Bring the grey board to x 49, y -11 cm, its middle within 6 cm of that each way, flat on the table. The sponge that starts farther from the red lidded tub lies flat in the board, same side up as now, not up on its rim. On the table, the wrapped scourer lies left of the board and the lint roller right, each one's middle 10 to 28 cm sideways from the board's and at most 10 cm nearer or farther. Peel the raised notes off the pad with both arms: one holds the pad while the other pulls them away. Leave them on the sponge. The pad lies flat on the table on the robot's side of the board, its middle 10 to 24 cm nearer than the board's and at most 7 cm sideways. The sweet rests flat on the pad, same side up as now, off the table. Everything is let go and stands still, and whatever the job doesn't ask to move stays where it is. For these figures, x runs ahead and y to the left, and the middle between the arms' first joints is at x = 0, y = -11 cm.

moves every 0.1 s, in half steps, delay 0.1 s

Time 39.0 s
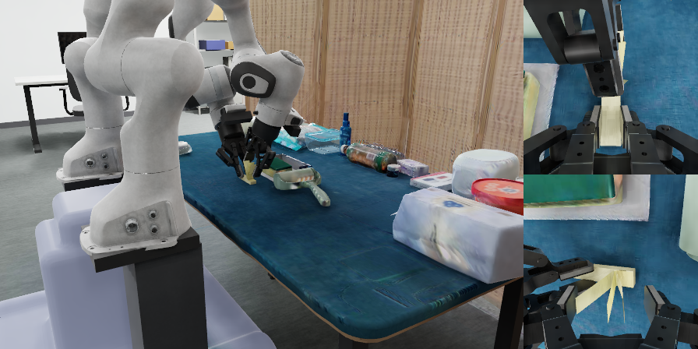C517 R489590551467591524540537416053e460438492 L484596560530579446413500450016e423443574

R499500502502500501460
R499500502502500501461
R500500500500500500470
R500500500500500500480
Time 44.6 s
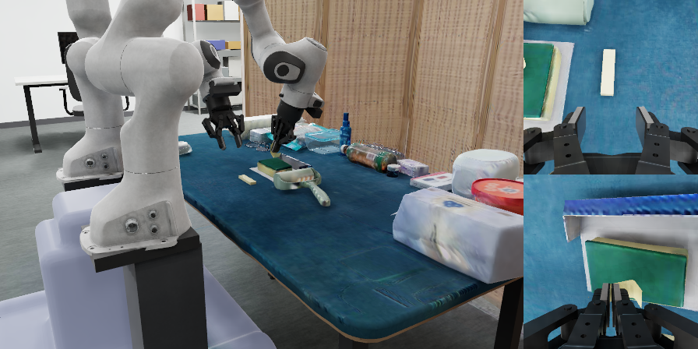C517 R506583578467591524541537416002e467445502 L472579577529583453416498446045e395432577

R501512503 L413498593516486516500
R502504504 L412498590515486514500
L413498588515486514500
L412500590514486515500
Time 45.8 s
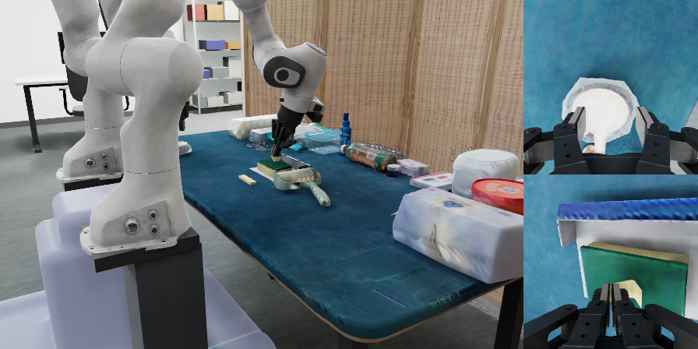C517 R506585579467591525540537416002e468446504 L418579636507599492440498420045e376431574

L445516558511490513500
L459522543508492510500
L479536525504496505500
L485542517
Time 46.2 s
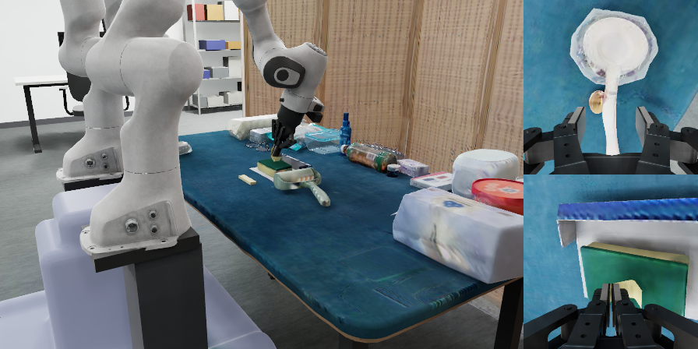C517 R506585579467591525540537416002e468446504 L407582648500600500446500416045e381431581

L494528506
L498508503
L501496498
L500498496
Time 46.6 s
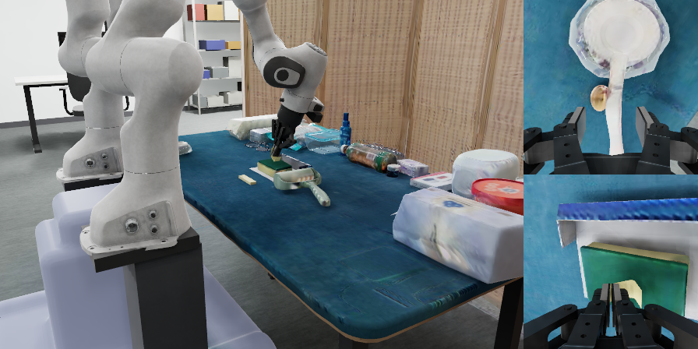C517 R506585579467591525540537416002e468446504 L406587650499600501446500416045e384432588

hold
hold
hold
hold
R500500500500500500540 L502516501498502499500
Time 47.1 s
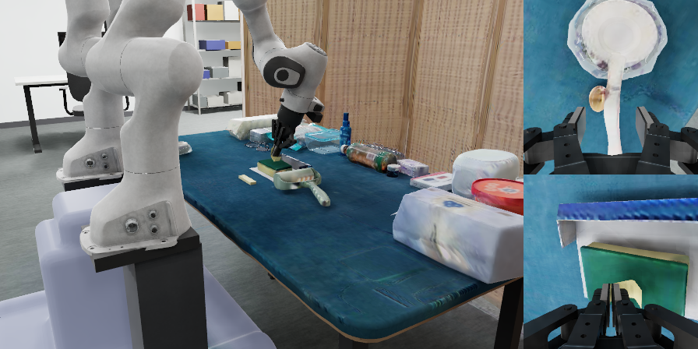C517 R506585579467591525540537416002e468446504 L406587649499600500446500416045e385432589

R500500500500500500540 L503532499
R500500500500500500540 L502538501
R498500499500500500540 L502528501
R498500499500500500538 L502510501501500498460
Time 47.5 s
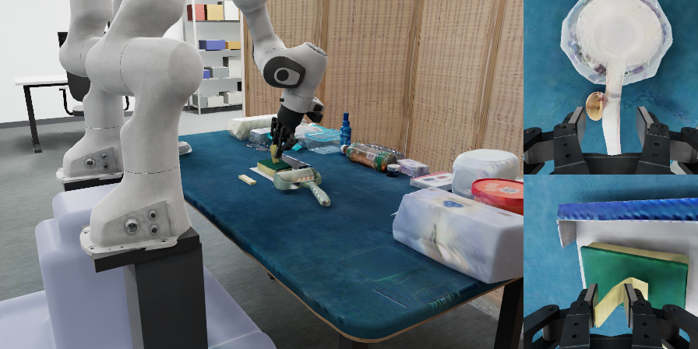C517 R506585579467591525540537416028e468446504 L406592649500600499445499416045e388434594

R500500500500500500529 L502504501501500498460
R501500498500500500520 L500502500500500500460
R500500500500500500511 L498502499499500502468
L497502501499500502477
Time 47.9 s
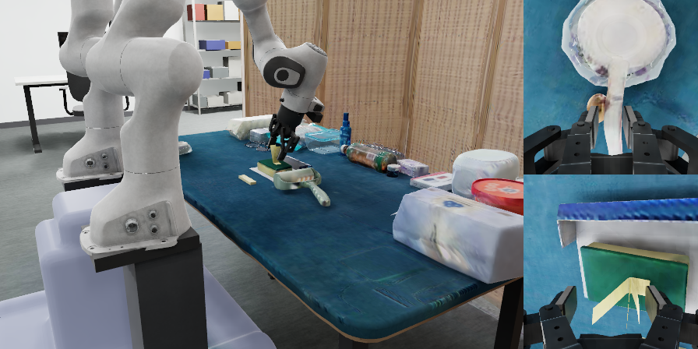C517 R507585579467591525540537416061e468446504 L406593649500600500445500416019e390434595

L499502502500500500485
L500502500500500500490
L500502500500500500490
L500502500500500500490
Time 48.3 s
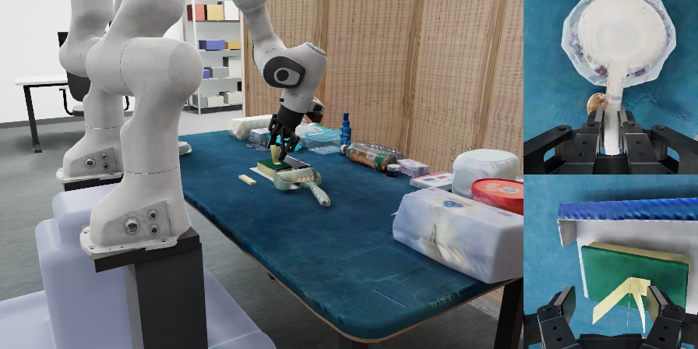C517 R506585579467591525540537416062e468446504 L406593649500600500445500416010e389434595

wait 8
R510474492 L501472498
R518448485 L501442498
R526420467 L517424491500504500490
R529414454 L531434483500506500490
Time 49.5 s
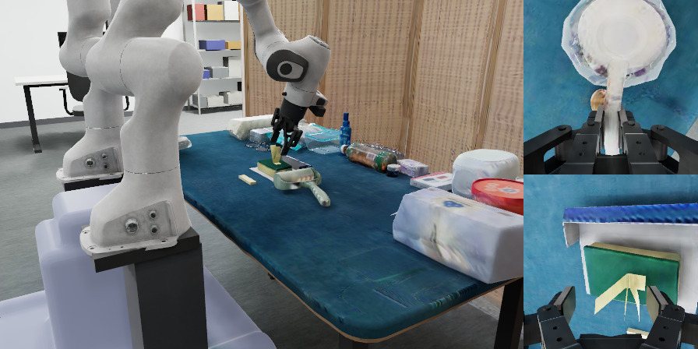C517 R509579577468591525540537416062e467443500 L407586649500600500444500417010e385432588

R528434424 L566470467499512502490
R526450404 L593488457500518500490
R525458387 L614498448500520500490
R526454388 L618498449498522499490
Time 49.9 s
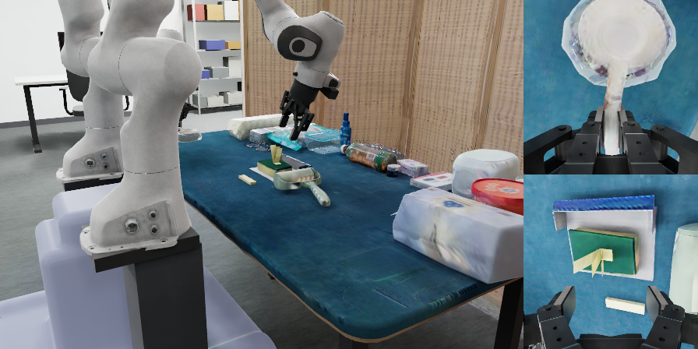C517 R516565561467591525540537416062e462437486 L422579642500600500435500424010e382431578

R525456399 L620500450498522499490
R522464406 L620500450498522499490
R514476432 L618498449500522500490
R510480450 L618498449500520500490
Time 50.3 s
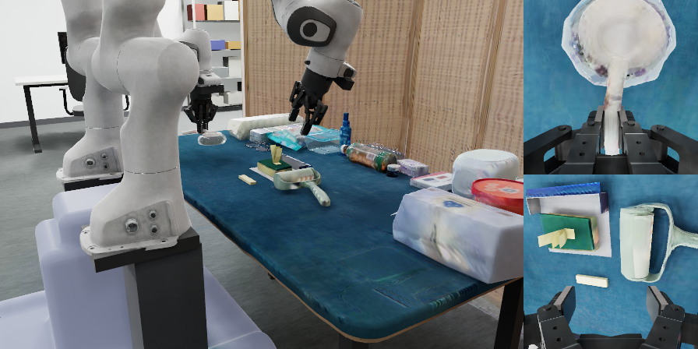C517 R521557540467591525540537416062e457433474 L447580631500600500423500437010e389432580

R503490479 L608500454500518500490
R500498493 L598502460499518502490
L566512474499514502490
L545522482500508500490
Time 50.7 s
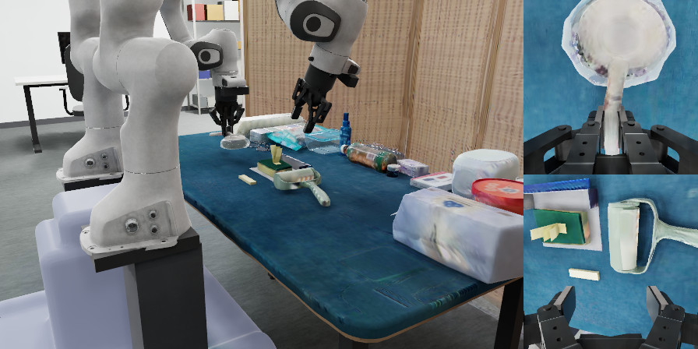C517 R522555536467591525540537416062e456432471 L468580621500600500414499448010e400434584

L518542492
L513554498
L509546501
L505532503
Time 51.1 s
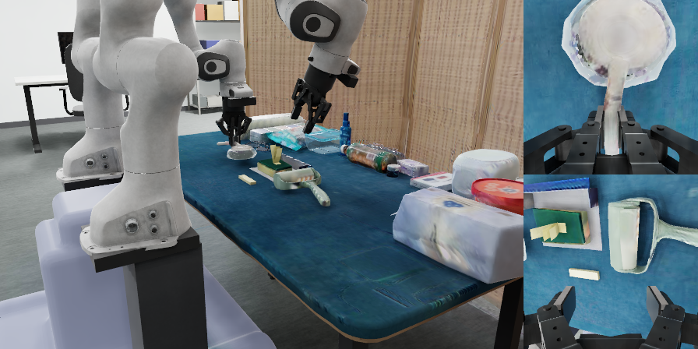C517 R522555536467591525540537416062e456432471 L473589619499600499413499451010e408437589

L502512501
L502508501
hold
hold
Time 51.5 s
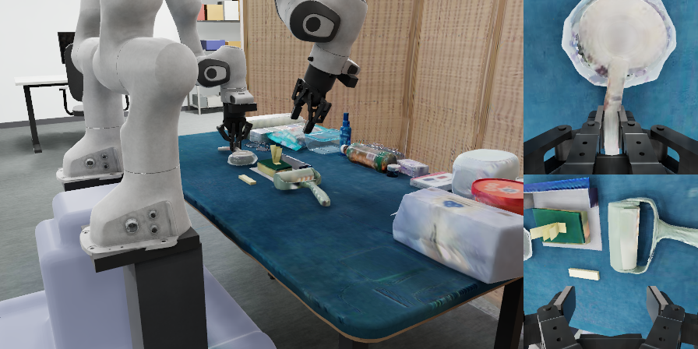C517 R522555536467591525540537416062e456432471 L473593619500600500413499451010e412439592

hold
hold
L500500500500500500535
L500500500500500500535
L500500500500500500533
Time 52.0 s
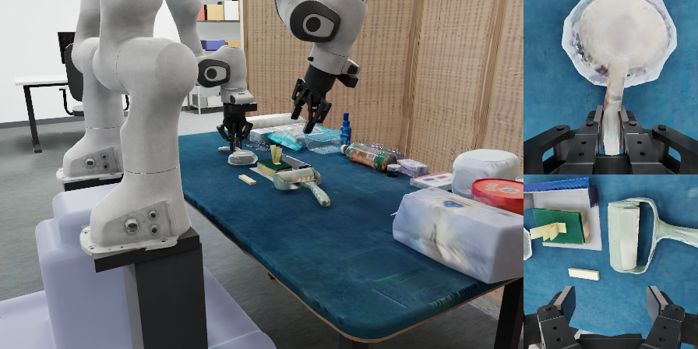C517 R522555536467591525540537416062e456432471 L473593620500600500413500451016e412439592

L500498500500500500524
L500498500500502500516
L498498499500500500508
hold
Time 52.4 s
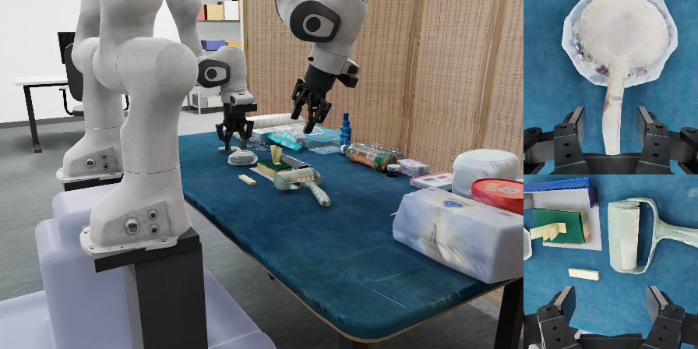C517 R522555536467591525540537416062e456432471 L473593620500600500413500451045e412440592

hold
hold
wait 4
L500472500
L500444500
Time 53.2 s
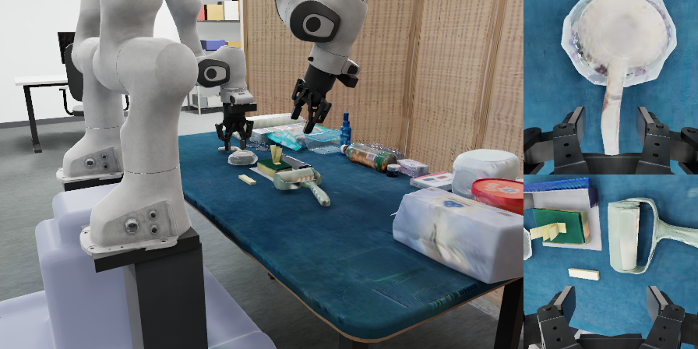C517 R522555536467591525540537416062e456432471 L473592620500600500413500450045e411439591

L482426508
L463434515499496502500
L431464534500488500500
L415484543500484500500
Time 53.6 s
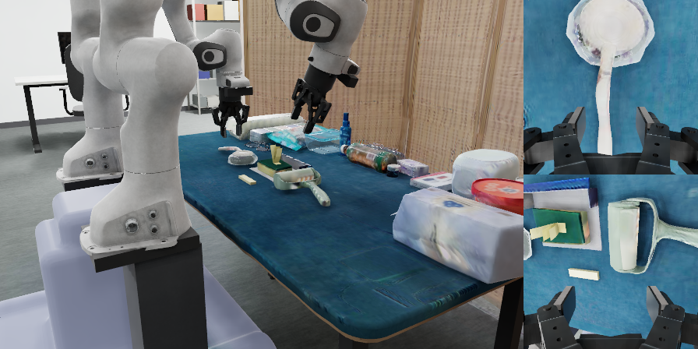C517 R522555536467591525540537416062e456432471 L468579622499600500415499448045e399434583

L394500551500484500500
L391502555501484498500
L392502557501482498500
L390502556500482500500
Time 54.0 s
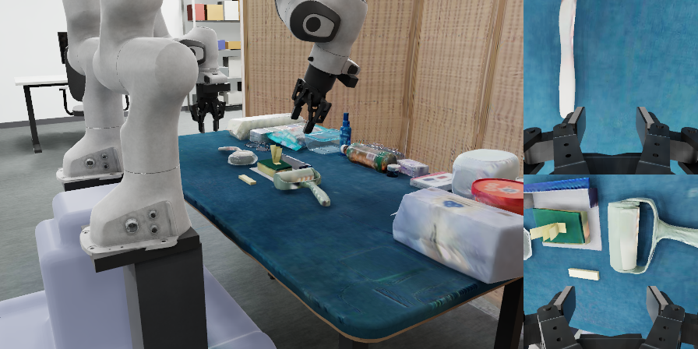C517 R522555536467591525540537416062e456432471 L446578633500600499422499437045e389432580

L390502556502484501500
L390502556503484499500
L398508551503484499500
L407512548500484500500
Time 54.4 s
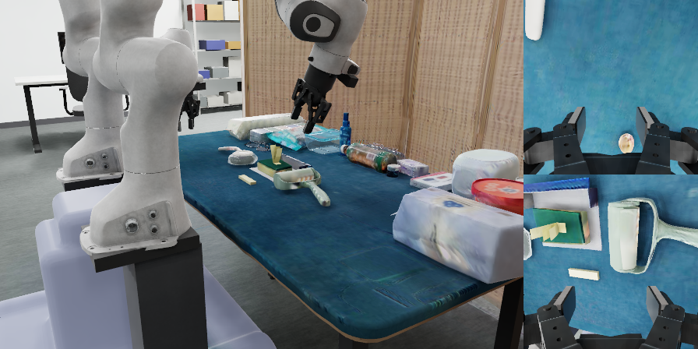C517 R522555536467591525540537416062e456432471 L423579644500600500432500427045e383431580

L434524538502488501500
L451536529502494501500
L475548515
L487548511
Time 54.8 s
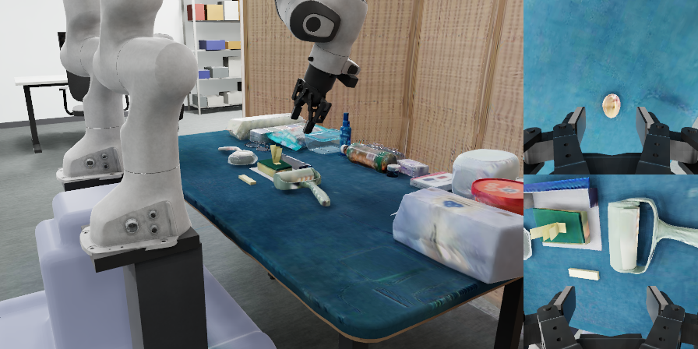C517 R522555536467591525540537416062e456432471 L410584650500600500437500422045e383432586

L498528508
L501508505
L500496504
hold
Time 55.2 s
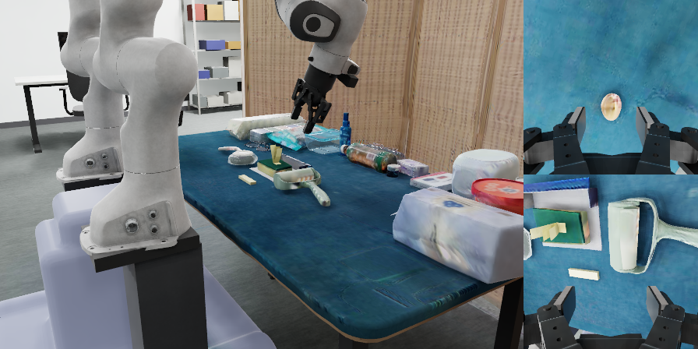C517 R522555536467591525540537416062e456432471 L409589651500600500437500422045e388433593

hold
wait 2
L499518502500504500500
L497536501499508502500
L499540502500506500500
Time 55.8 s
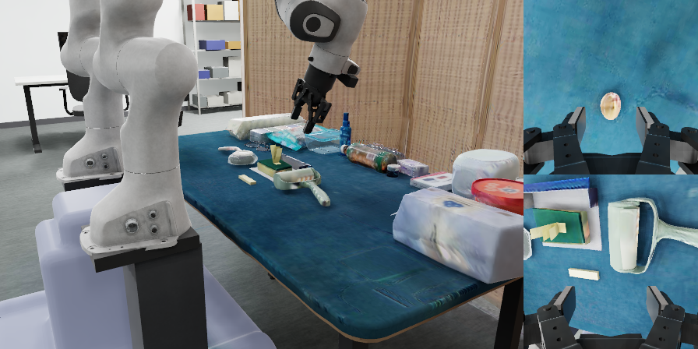C517 R522555536467591525540537416062e456432471 L408591651500600500436500423045e389434594

L503530502500506500500
L503518502
L499518502
L502512501501498498460
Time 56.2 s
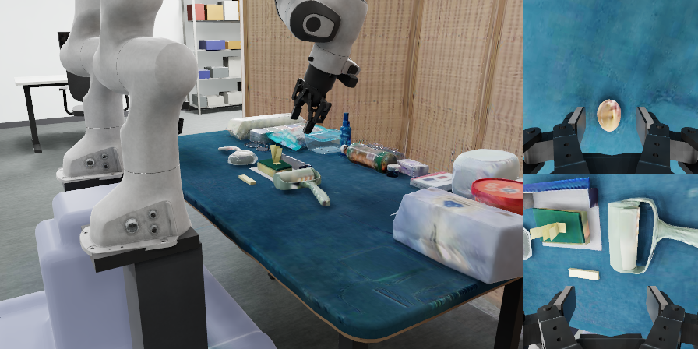C517 R522555536467591525540537416062e456432471 L408597651499600499433499426045e394437601

L502504501500498500460
L502498501500500500460
L502498501500500500467
L503498499500500500476
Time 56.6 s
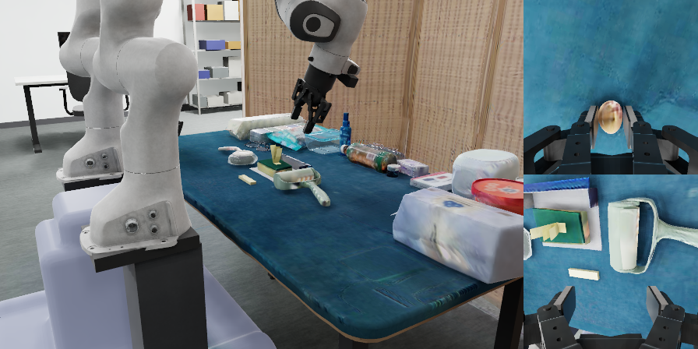C517 R522555536467591525540537416062e456432471 L408598652499600500433499425022e395438603

L503498499500500500479
L503498499500500500479
L501500498500500500479
hold
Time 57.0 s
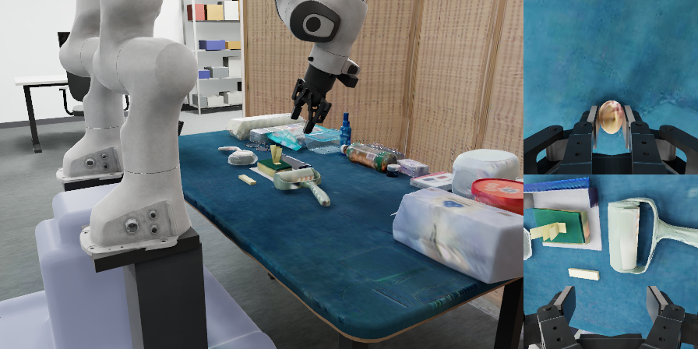C517 R522555536467591525540537416062e456432471 L409598652499600500433499425020e395438603

hold
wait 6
L500472500
L500442500
L509426484
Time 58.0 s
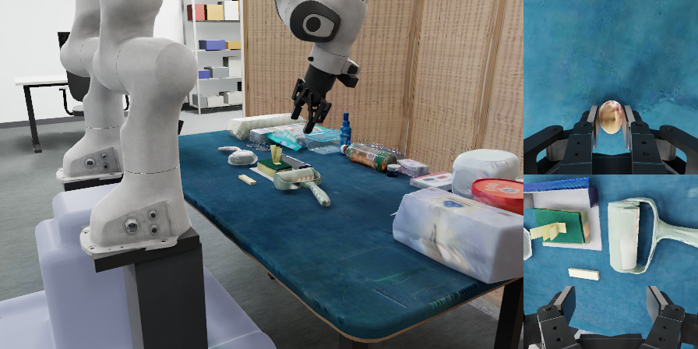C517 R522555536467591525540537416062e456432471 L409595652499600500433500426020e393436599

L516432472
L538464448500506500490
L556484428500508500490
L571500407498508499490
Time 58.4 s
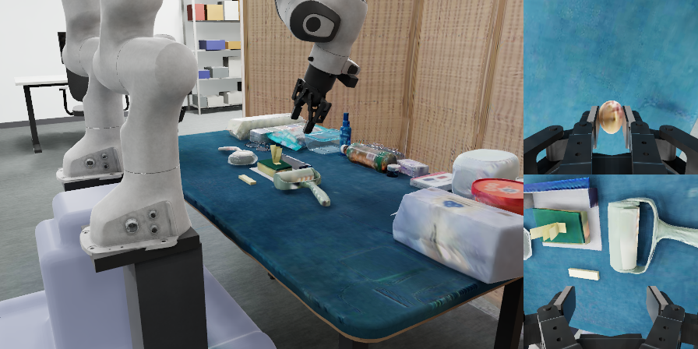C517 R522555536467591525540537416062e456432471 L415583645500600500431500427020e382431583

L576500406500508500490
L582498404500508500490
L580500403500508500490
L578500402498508499490
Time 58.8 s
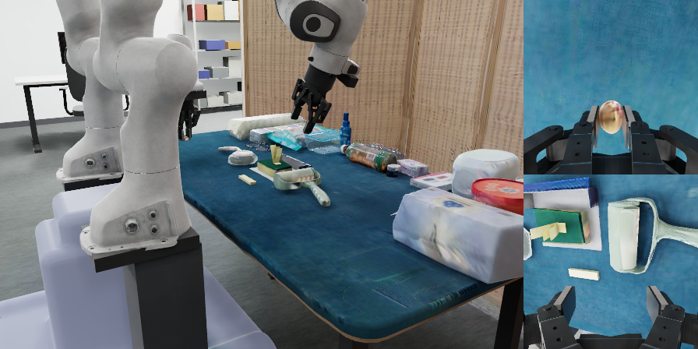C517 R522555536467591525540537416062e456432471 L431584624499600500426499432020e382431577

L578498402501508498490
L578498402502508497490
L578500402501508498490
L577502404498508499490
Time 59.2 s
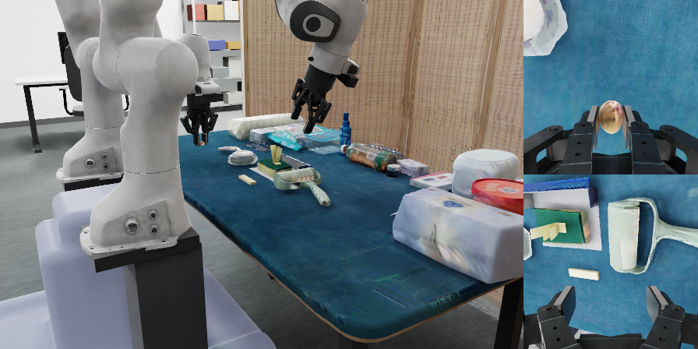C517 R522555536467591525540537416062e456432471 L448583604500600500422500438020e385431574

L582502404497508501490
L580502403499508502490
L579502405499508502490
L578502407500508500490
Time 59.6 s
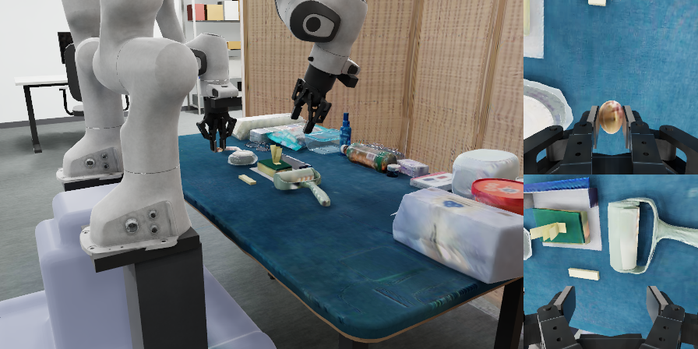C517 R522555536467591525540537416062e456432471 L464583583500600500418500443020e394432573

L578502407500508500490
L570504416501508503490
L564506426499508502490
L543516454
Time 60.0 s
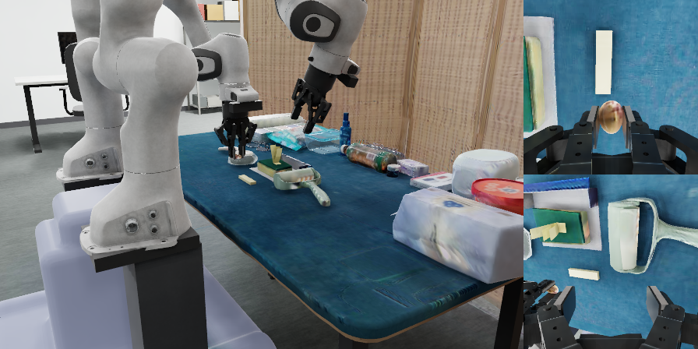C517 R522555536467591525540537416062e456432471 L480584563500600500414500449020e405435572

L527524470500502500490
L514540485
L512550491
L506546497
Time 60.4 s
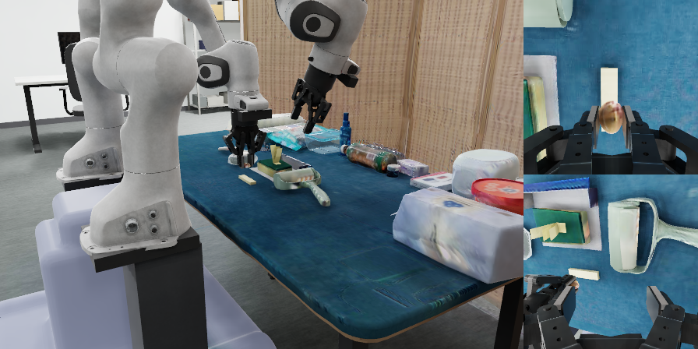C517 R522555536467591525540537416062e456432471 L485589557500600500413500450020e414438573

L504534500
L503514502
L500510500
L502506501
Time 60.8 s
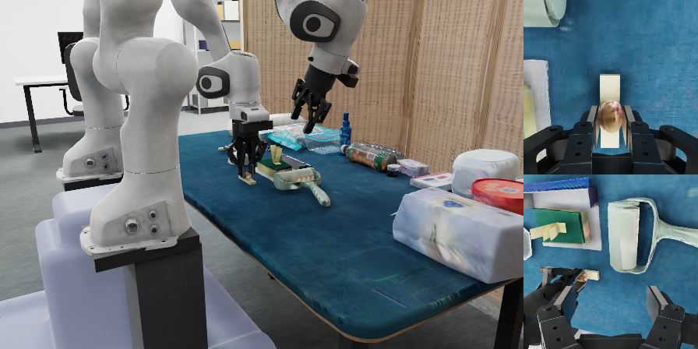C517 R522555536467591525540537416062e456432471 L486595557500600500413500450020e421441574

L502504501
hold
hold
hold
L500500500500500500524
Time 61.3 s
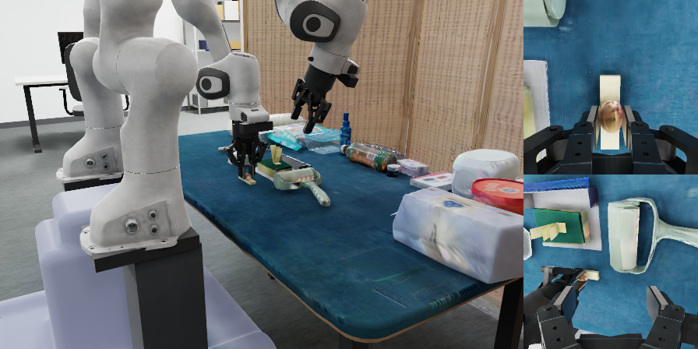C517 R522555536467591525540537416062e456432471 L486596557500600500413500450020e422442574

L500500500500500500524
L500500500500500500524
L502500501500500500516
L500500500500500500508
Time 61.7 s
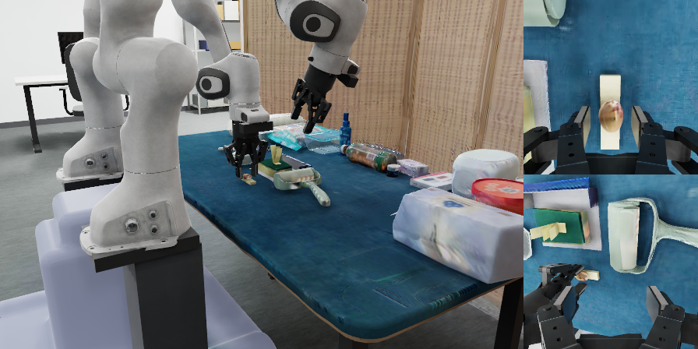C517 R522555536467591525540537416062e456432471 L486596557500600500413500450041e422442574

hold
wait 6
L499472502
L499444502
L492408518
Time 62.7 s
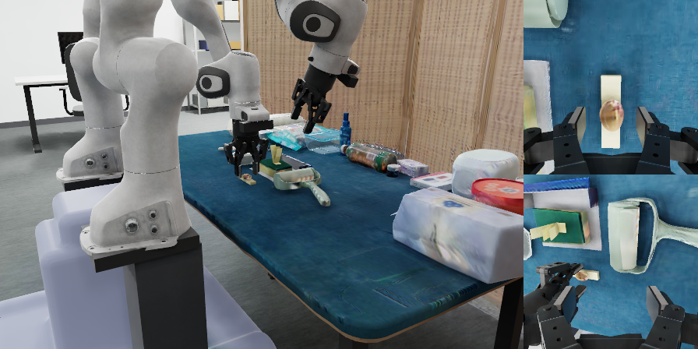C517 R522555536467591525540537416062e456432471 L486593557501600500413500450045e418440574

L481396533
L466406561
L458418580
L458436584
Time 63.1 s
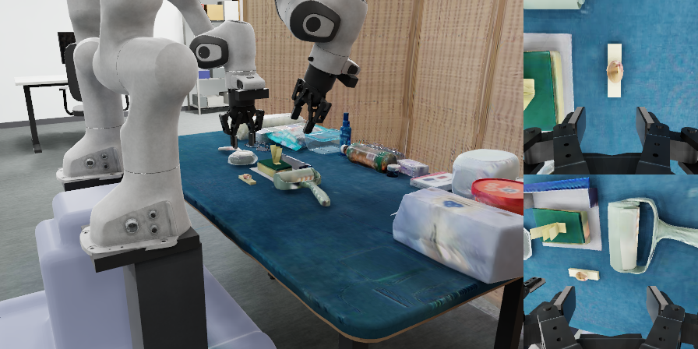C517 R522555536467591525540537416062e456432471 L482573566501600500413501450045e396433570

L462440577
L471456553
L479468539
L491486516
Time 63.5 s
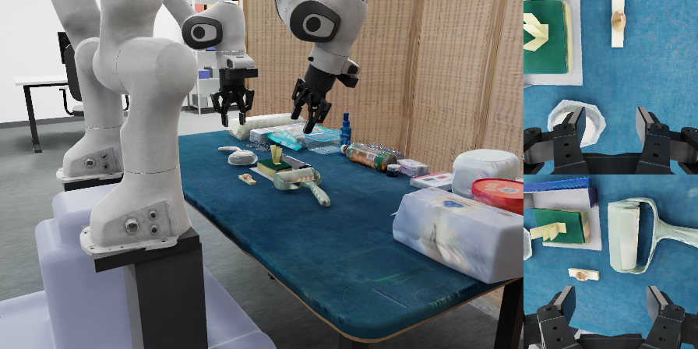C517 R522555536467591525540537416062e456432471 L475562581501600500413500450045e380431567

L495496504
L498500496
hold
hold
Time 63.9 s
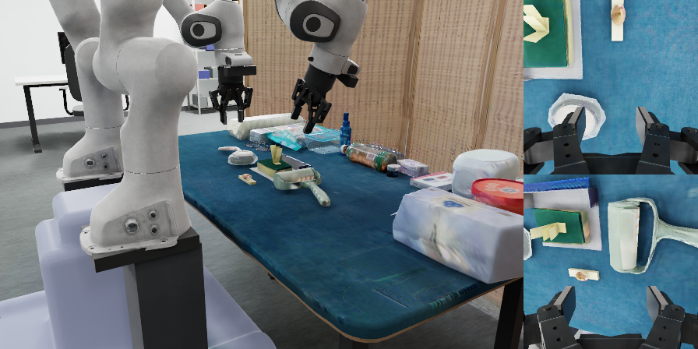C517 R522555536467591525540537416062e456432471 L474561582500600500413500450045e379431567

hold
hold
hold
hold
hold
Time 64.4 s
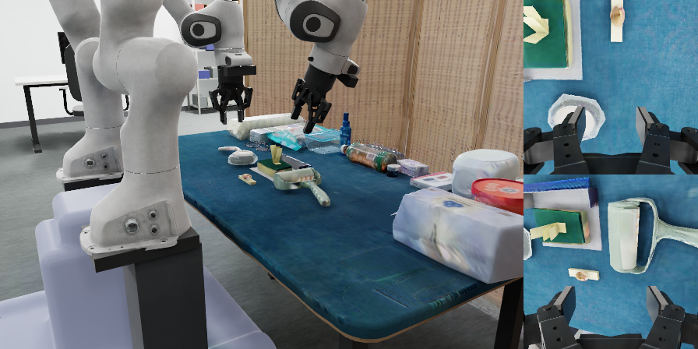C517 R522555536467591525540537416062e456432471 L474561582500600500413500450045e378431567

hold
hold
hold
hold
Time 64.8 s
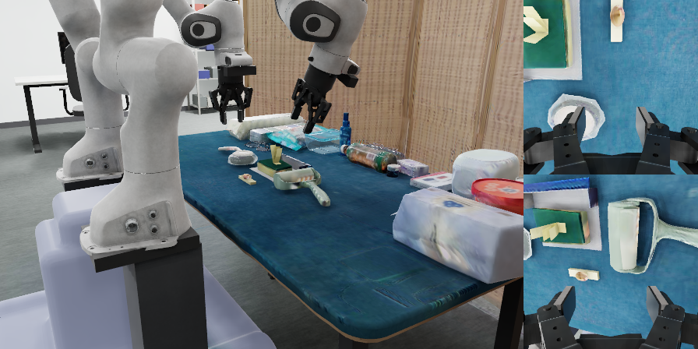C517 R522555536467591525540537416062e456432471 L474561582500600500413500450045e378431567

hold
hold
hold
hold
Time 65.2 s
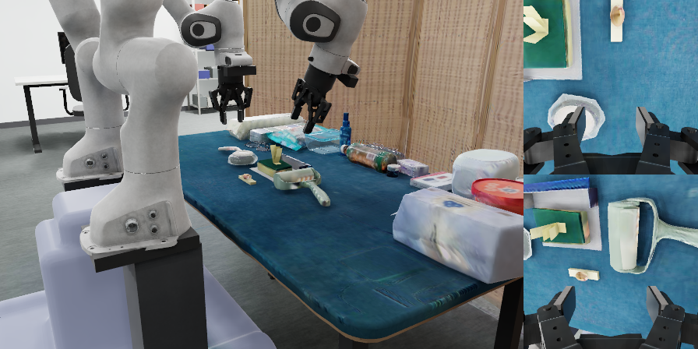C517 R522555536467591525540537416062e456432471 L474561582500600500413500450045e378431567

done
